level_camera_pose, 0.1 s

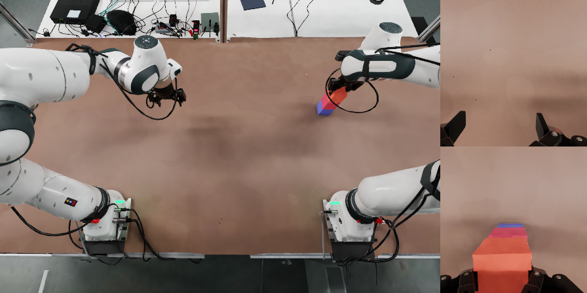R 538 865 603, -1 100 -1, 100 1 -1, 55. L -226 854 533, 0 100 -1, 100 0 1, 90. Camera 1019, 0 93 36, 100 0 0
R635716401499600499600501499055 L443714383500600499600500501090

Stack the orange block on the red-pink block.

R635716400500600500600500499014 L444714383
